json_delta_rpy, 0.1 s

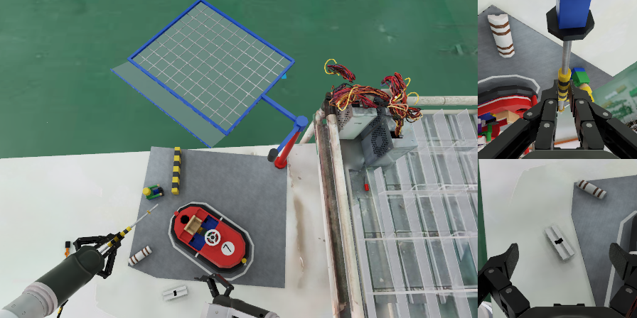R 361 120 84, 18 81 -56, 98 -22 1, 98. L 507 319 102, 55 -24 -80, 69 68 27, 12. Camera 447 23 918, 34 -3 -94, 3 -100 4

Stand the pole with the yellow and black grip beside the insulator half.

{"left": {"position": {"x": -13.1, "y": -4.6, "z": -0.9}, "rotation": {"roll": -0.3, "pitch": 0.4, "yaw": -2.5}, "grip": 0.00}}
